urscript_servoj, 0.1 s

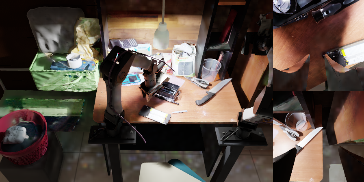R joints -16 58 74 -51 -15 -8, 274 -348 314, 84 3 -55, 1 -100 -3, 87. L joints -38 94 55 -42 1 14, 218 145 40, 11 -12 -99, -79 -62 -2, 30. Camera -697 184 1033, 70 1 -72, 2 -100 0
servoj([-0.2740, 1.0060, 1.2875, -0.8864, -0.2547, -0.1402]) # right
rq_move(0) # right
servoj([-0.6659, 1.6412, 0.9625, -0.7266, 0.0256, 0.2394]) # left
rq_move(166) # left

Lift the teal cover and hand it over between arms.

servoj([-0.5613, 1.6613, 1.0208, -0.7436, 0.0841, 0.4771]) # left
rq_move(165) # left
